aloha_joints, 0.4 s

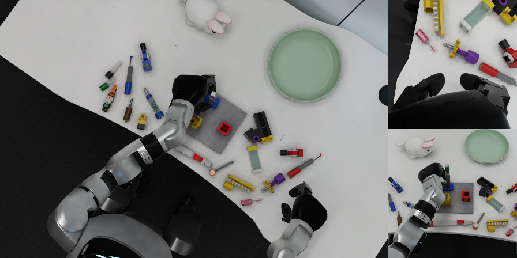R joints -6 -59 8 -1 -18 21 22, 288 -282 69, 1 34 -94, 100 -2 1, 22, tips -10 61 133, -11 91 131, -47 33 64. L joints -53 -2 -20 53 36 42 0, 418 29 54, 9 -48 -87, 98 18 1, 21, tips 5 68 123, 7 95 130, 44 39 55. Camera 242 -26 1392, 6 4 -100, 50 -87 0
[-0.929, -0.036, -0.344, 0.917, 0.632, 0.733, -0.001, 0.22, 0.005, 0.068, 0.123, 0.007, 0.095, 0.130, 0.044, 0.039, 0.055, -0.098, -1.036, 0.147, -0.023, -0.322, 0.364, 0.385, 0.23, -0.010, 0.061, 0.133, -0.011, 0.091, 0.131, -0.047, 0.033, 0.064]

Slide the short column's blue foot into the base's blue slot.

[-0.977, -0.073, -0.301, 1.082, 0.597, 0.646, 0.082, 0.28, 0.005, 0.068, 0.123, 0.007, 0.096, 0.130, 0.044, 0.039, 0.055, -0.098, -1.036, 0.147, -0.023, -0.322, 0.364, 0.385, 0.19, -0.010, 0.060, 0.133, -0.011, 0.092, 0.132, -0.047, 0.033, 0.064]
